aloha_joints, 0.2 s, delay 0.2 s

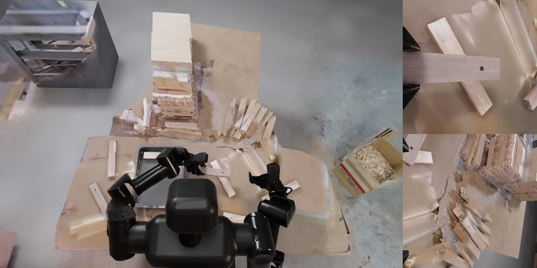R joints 26 -8 -25 -153 11 68 52, 361 -320 260, 79 25 -56, 30 -96 -1, 107. L joints -34 24 -61 -93 -1 39 -57, 410 -40 91, -5 -59 -81, -100 9 0, 42. Camera -89 -27 1428, 48 0 -88, 2 -100 1
[-0.596, 0.427, -1.059, -1.621, -0.022, 0.685, -0.990, 0.39, 0.449, -0.139, -0.439, -2.670, 0.192, 1.193, 0.900, 1.00]

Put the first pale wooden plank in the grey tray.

[-0.571, 0.564, -1.004, -1.636, 0.013, 0.590, -1.019, 0.25, 0.449, -0.139, -0.439, -2.670, 0.192, 1.193, 0.900, 1.00]
